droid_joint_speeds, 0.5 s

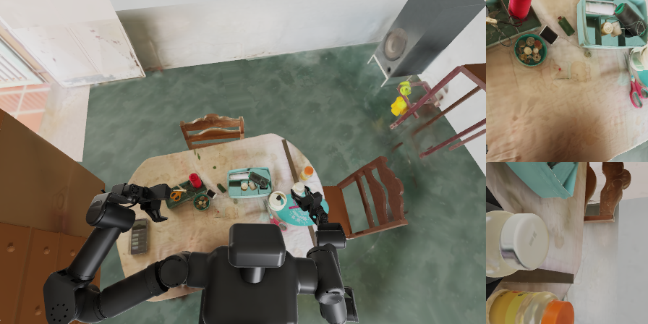R joints 28 -21 -10 -123 -15 21 26, 401 -246 52, 82 44 -36, 47 -88 -1, 55. L joints 77 62 94 -143 33 30 -86, 227 334 272, 2 -47 -88, -100 -5 0, 107. Camera 17 40 1204, 41 1 -91, 5 -100 2

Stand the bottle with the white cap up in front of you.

[0.10, -0.19, -0.13, -0.54, -0.20, 0.38, 0.19, 0.86, 0.00, 0.00, 0.00, 0.00, 0.00, 0.00, 0.00, 0.00]
